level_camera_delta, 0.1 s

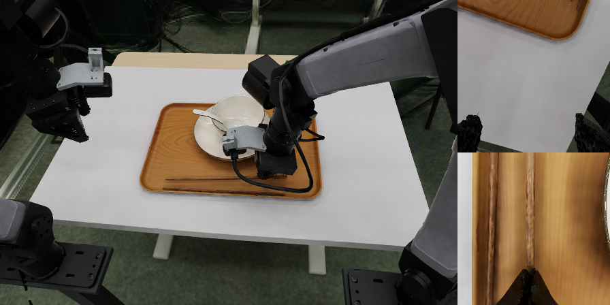R 40 532 373, -25 97 -3, 1 3 100, 5. L -290 402 408, 20 98 4, 23 0 -97, 70. Camera 560, -5 78 63, 100 6 0

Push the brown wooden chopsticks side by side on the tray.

R499498491503507500495 L500500500500500500499
